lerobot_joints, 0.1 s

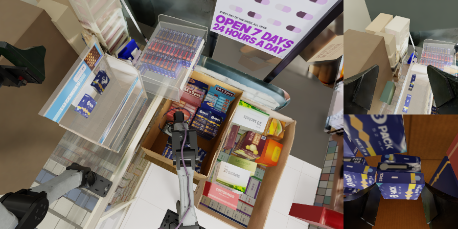R joints 28 170 105 -28 3 -61, 377 -77 56, -3 -8 -100, 100 -2 -2, 68. L joints 17 71 125 -59 -3 0, 256 315 875, 94 33 -8, 34 -94 0, 87. Camera 159 -87 1228, 27 13 -95, 43 -90 0
{"right_j1.pos": 28.3, "right_j2.pos": 169.6, "right_j3.pos": 104.6, "right_j4.pos": -28.3, "right_j5.pos": 3.5, "right_j6.pos": -61.1, "right_grip.pos": 78, "left_j1.pos": 16.5, "left_j2.pos": 71.2, "left_j3.pos": 125.2, "left_j4.pos": -58.7, "left_j5.pos": -3.3, "left_j6.pos": -0.4, "left_grip.pos": 100}

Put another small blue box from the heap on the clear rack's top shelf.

{"right_j1.pos": 28.0, "right_j2.pos": 166.4, "right_j3.pos": 104.1, "right_j4.pos": -31.1, "right_j5.pos": 3.4, "right_j6.pos": -61.5, "right_grip.pos": 73, "left_j1.pos": 16.5, "left_j2.pos": 71.2, "left_j3.pos": 125.2, "left_j4.pos": -58.7, "left_j5.pos": -3.3, "left_j6.pos": -0.4, "left_grip.pos": 100}
